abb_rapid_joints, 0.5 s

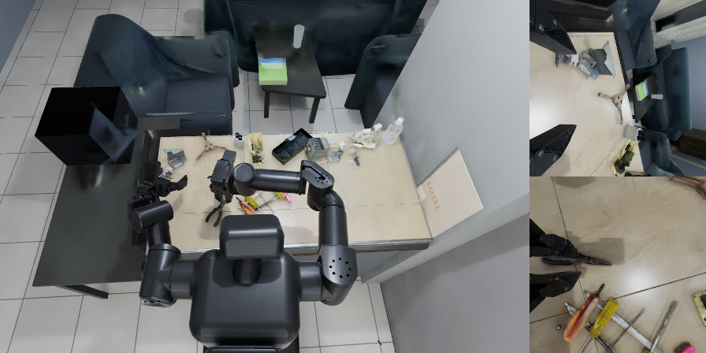R joints -81 -7 92 -91 -164 -7 -83, 383 123 75, 2 4 -100, -21 -98 -5, 19. L joints -2 11 17 -134 -29 72 -61, 484 333 114, 78 -23 -59, -28 -96 0, 103. Camera -140 -28 1260, 47 -1 -88, 2 -100 2
T_ROB_R: MoveAbsJ [-80.9,-6.8,91.5,-91.1,-164.1,-6.7,-83.5], vmax, fine, tool0;
T_ROB_R: g_MoveTo 19.0;
T_ROB_L: MoveAbsJ [-2.5,10.8,16.8,-134.4,-28.8,71.6,-60.8], vmax, fine, tool0;
T_ROB_L: g_MoveTo 103.0;

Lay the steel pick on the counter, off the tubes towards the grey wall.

T_ROB_R: MoveAbsJ [-87.2,-20.5,96.1,-98.9,-159.4,18.1,-75.4], vmax, fine, tool0;
T_ROB_R: g_MoveTo 18.4;
